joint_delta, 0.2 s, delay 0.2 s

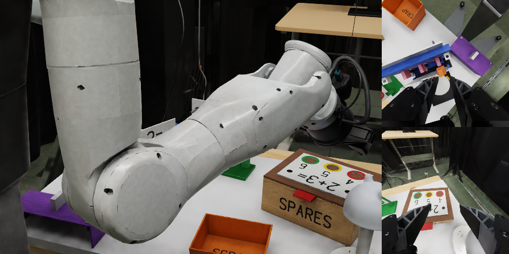R joints -99 -84 122 -108 6 54 4, 398 -472 212, 67 -34 -67, -43 -90 2, 63. L joints 15 -67 13 -84 1 11 -68, 372 19 179, -13 -9 -99, -65 76 2, 26. Camera -434 -465 611, 86 30 -42, 33 -94 0

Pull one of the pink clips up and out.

R598515454597484510475501 L508461482532483585505499
